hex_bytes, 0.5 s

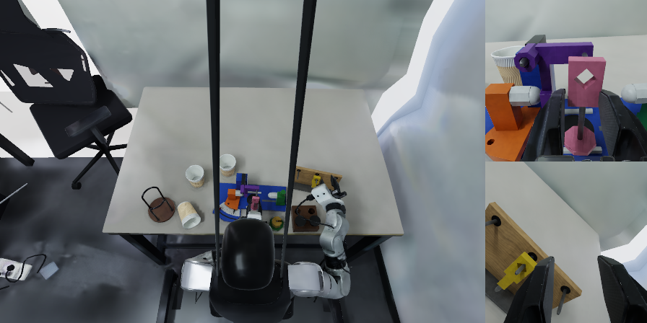R 277 867 439, 1 18 98, 72 -69 12, 31. L 31 963 400, 8 1 100, 100 3 -8, 25. Camera 1061, -1 86 51, 100 2 0

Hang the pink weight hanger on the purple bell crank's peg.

8008008008008008009DA8007FE8028057F27E6D94
